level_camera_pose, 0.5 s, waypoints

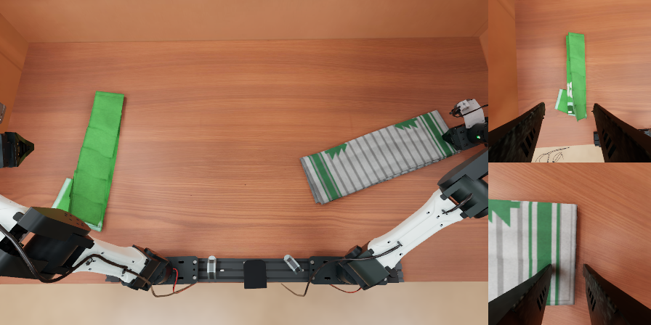R 622 866 379, -7 92 39, 94 -7 35, 45. L -501 602 243, 4 89 45, 100 -1 -7, 62. Camera 890, -1 95 32, 100 1 0
R655717345493592539594493535045 L375651311504589545600499493062

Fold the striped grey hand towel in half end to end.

R655717345492592539594494534000
